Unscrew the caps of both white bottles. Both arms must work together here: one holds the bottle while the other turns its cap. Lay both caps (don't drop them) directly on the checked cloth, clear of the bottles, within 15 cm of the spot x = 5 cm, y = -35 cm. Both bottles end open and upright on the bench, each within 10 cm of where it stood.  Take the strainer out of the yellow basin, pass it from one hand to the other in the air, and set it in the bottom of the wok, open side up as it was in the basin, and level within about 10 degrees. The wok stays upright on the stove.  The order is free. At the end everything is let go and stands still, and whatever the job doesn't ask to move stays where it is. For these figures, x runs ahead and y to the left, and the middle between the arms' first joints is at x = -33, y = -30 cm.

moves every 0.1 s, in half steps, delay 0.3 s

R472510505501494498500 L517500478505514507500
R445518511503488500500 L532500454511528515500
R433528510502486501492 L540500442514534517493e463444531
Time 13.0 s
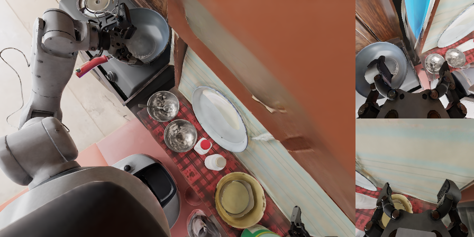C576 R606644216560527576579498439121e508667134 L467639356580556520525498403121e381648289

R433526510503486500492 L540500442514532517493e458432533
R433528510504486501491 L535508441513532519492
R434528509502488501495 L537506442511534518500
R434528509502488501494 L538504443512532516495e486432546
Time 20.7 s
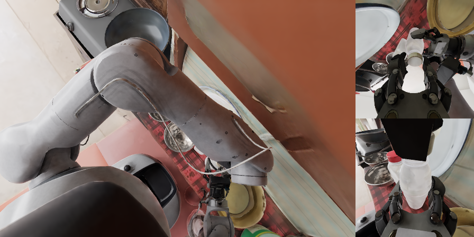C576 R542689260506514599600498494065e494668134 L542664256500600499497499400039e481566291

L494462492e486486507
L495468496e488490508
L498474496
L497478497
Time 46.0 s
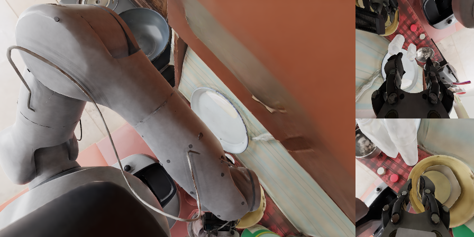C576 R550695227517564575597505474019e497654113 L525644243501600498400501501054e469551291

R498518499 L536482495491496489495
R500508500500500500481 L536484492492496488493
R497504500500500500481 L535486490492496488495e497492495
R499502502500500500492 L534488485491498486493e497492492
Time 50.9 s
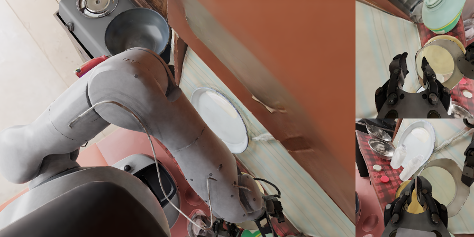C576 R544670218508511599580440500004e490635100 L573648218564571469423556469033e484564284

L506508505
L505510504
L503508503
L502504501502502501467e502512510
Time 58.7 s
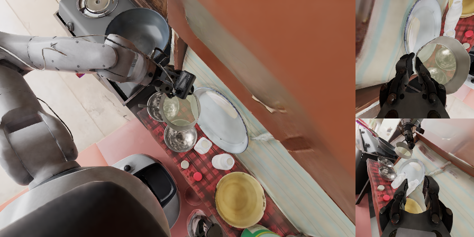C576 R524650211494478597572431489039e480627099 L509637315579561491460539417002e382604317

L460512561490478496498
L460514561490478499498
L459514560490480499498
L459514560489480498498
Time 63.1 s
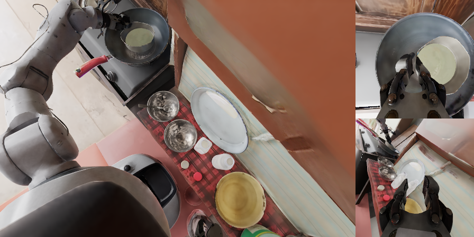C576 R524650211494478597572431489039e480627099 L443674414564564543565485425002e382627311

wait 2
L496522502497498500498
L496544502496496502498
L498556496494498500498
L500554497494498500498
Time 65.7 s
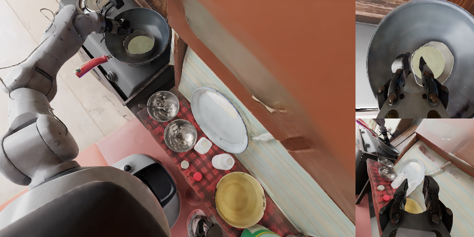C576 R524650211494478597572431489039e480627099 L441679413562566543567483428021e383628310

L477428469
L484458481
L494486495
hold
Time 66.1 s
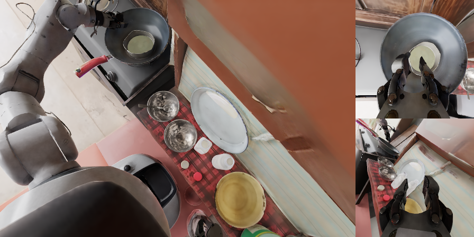C576 R524650211494478597572431489039e480627099 L437664407562566542567484428021e377626306

hold
hold
hold
hold
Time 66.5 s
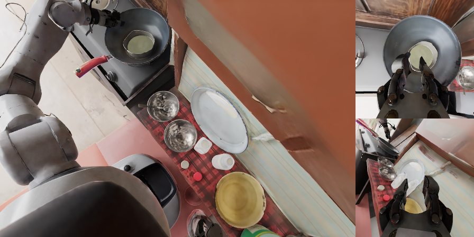C576 R524650211494478597572431489039e480627099 L437662406562566543567484428021e375626305

hold
hold
hold
hold
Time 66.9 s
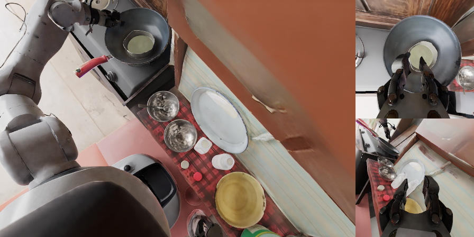C576 R524650211494478597572431489039e480627099 L437662406562566543567484428021e375626305

hold
hold
hold
hold
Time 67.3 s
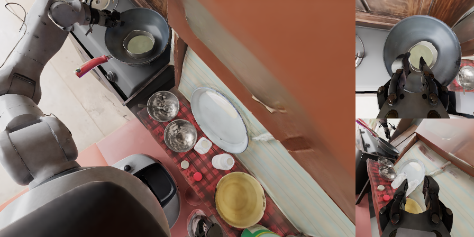C576 R524650211494478597572431489039e480627099 L437662406562566543567484428021e375626305

hold
hold
hold
hold
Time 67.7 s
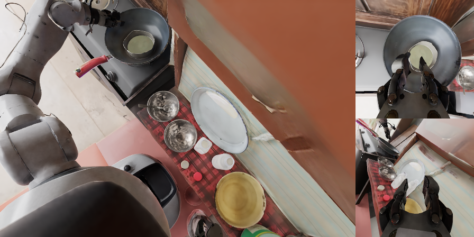C576 R524650211494478597572431489039e480627099 L437662406562566543567484428021e375626305

done
